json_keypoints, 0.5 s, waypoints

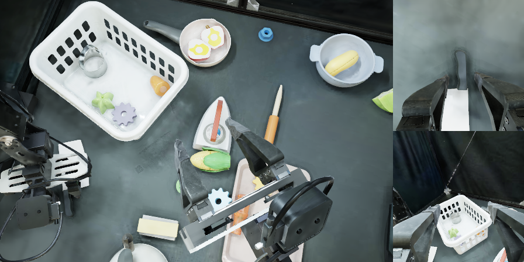R 1 -9 324, 76 65 2, 64 -73 -24, 61. L -93 246 16, -33 -15 -93, -45 89 2, 34. Camera -117 -24 719, 30 7 -95, 24 -97 0
{"right": {"points": [-89.3, -87.2, 321.2, -24.3, 20.7, 333.8, 27.2, -38.2, 314.5]}, "left": {"points": [-52.7, 264.5, 127.8, -104.9, 270.4, 16.6, -80.4, 222.2, 15.7]}}

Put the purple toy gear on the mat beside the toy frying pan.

{"right": {"points": [-80.0, -104.8, 312.2, -33.6, 10.9, 289.9, 26.6, -42.5, 283.9]}, "left": {"points": [-40.8, 267.5, 196.2, -98.6, 286.2, 85.2, -62.7, 214.1, 83.6]}}
